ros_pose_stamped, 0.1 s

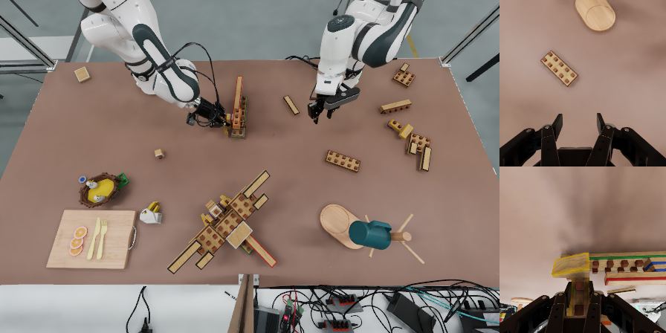R 282 -93 84, 6 71 -70, -100 8 0, 32. L 356 316 213, 25 13 -96, 37 -93 -3, 59. Camera 827 28 939, -34 -2 -94, 0 100 -2
right_pose: {position: {x: 0.2818, y: -0.0931, z: 0.0839}, orientation: {x: -0.626, y: 0.677, z: 0.262, w: 0.283}}
right_gripper: {position: 0.0315}
left_pose: {position: {x: 0.3559, y: 0.3155, z: 0.2128}, orientation: {x: -0.972, y: -0.187, z: -0.137, w: 0.040}}
left_gripper: {position: 0.0593}

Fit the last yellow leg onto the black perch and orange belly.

right_pose: {position: {x: 0.2818, y: -0.0931, z: 0.0839}, orientation: {x: -0.626, y: 0.678, z: 0.261, w: 0.283}}
right_gripper: {position: 0.0000}
left_pose: {position: {x: 0.3648, y: 0.3554, z: 0.2180}, orientation: {x: -0.968, y: -0.210, z: -0.134, w: 0.030}}
left_gripper: {position: 0.0592}
